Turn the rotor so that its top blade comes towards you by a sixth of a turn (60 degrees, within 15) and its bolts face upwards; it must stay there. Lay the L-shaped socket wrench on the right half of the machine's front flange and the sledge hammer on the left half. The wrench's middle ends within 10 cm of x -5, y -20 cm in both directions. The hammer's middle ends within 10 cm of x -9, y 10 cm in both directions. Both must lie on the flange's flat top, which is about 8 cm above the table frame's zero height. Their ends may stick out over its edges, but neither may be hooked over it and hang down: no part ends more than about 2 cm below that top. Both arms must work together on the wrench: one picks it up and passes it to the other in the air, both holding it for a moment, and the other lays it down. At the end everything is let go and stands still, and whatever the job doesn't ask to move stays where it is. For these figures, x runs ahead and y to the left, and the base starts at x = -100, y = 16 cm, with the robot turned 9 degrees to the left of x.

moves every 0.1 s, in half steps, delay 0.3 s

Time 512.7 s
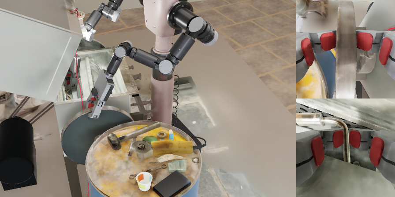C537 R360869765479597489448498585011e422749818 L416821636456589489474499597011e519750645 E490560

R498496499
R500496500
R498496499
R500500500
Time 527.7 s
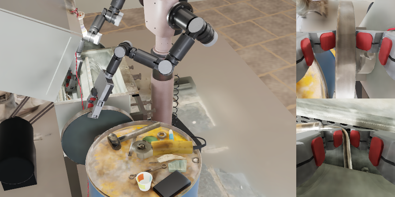C537 R358872762468593483460503591018e424763829 L416821636456589489474499597011e518750645 E490560

R498498499
hold
hold
hold
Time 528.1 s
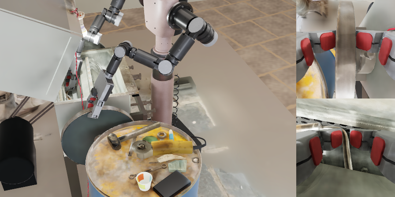C537 R358871762468593483459502591010e424763830 L416821636456589489474499597011e518750645 E490560

hold
hold
hold
hold
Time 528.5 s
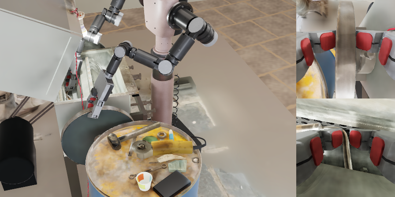C537 R358871763467593483460502591011e424763830 L416821636456589489474499597011e518750645 E490560

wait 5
R499500497
R498502499
R497502501501500503500
R498502499
R499502497499500502500
Re509514505
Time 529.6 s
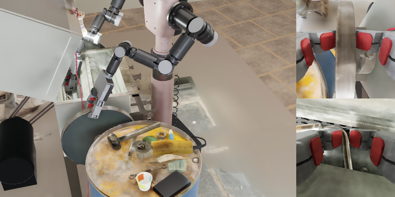C537 R358871763467593483460502592011e424763830 L416821636456589489474499597011e518750645 E490560

hold
hold
hold
hold
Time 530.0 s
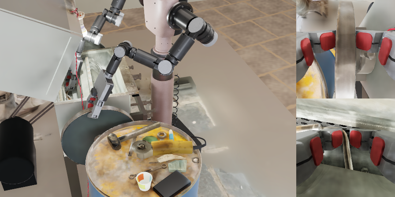C537 R357871762466593483460502592011e425764830 L416821636456589489474499597012e518750645 E490560

R501502498502502501512
R500502500504504501512
R500500500504506501500
R501498496503506499500
R501498496503506499500
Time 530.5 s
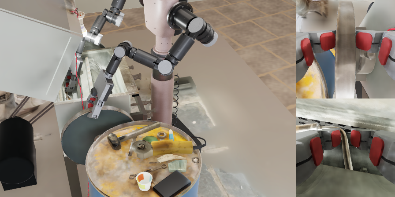C537 R357872763466593485462501592022e425764828 L416821636456589489474499597012e518750645 E490560

R501500498503508499500
R503500499504508499500
R501498498504506499500
hold
